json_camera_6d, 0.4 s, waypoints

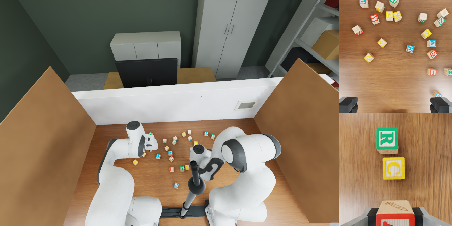R 191 405 1082, 3 63 77, -4 -77 64, 30. L -171 245 903, 3 66 75, 100 -4 -1, 78. Camera 1166, -3 -63 -78
{"right": {"position": [0.191, 0.405, 1.082], "rotation": [-0.999, 0.052, -0.007, -0.045, -0.771, 0.635], "gripper": 0.030}, "left": {"position": [-0.171, 0.245, 0.903], "rotation": [-0.028, -0.753, 0.658, 0.999, -0.043, -0.006], "gripper": 0.078}}

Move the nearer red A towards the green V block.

{"right": {"position": [0.202, 0.426, 1.099], "rotation": [-0.999, 0.053, -0.003, -0.043, -0.776, 0.629], "gripper": 0.025}, "left": {"position": [-0.171, 0.245, 0.903], "rotation": [-0.028, -0.753, 0.658, 0.999, -0.043, -0.006], "gripper": 0.078}}
